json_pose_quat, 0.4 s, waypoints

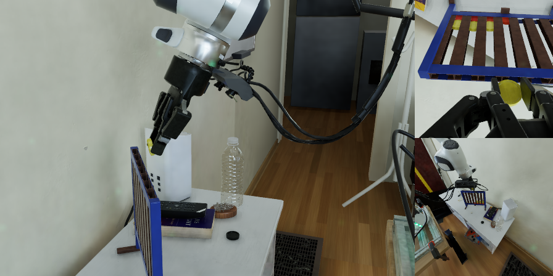R 500 -99 287, 37 24 -90, -62 79 -5, 31. Camera 164 537 524, 33 -89 -30, -94 -35 0
{"arm": {"position": [0.500, -0.099, 0.287], "rotation": [0.218, -0.324, 0.919, 0.052], "gripper": 0.031}}

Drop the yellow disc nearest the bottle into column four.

{"arm": {"position": [0.505, -0.079, 0.278], "rotation": [0.276, -0.307, 0.907, 0.085], "gripper": 0.000}}
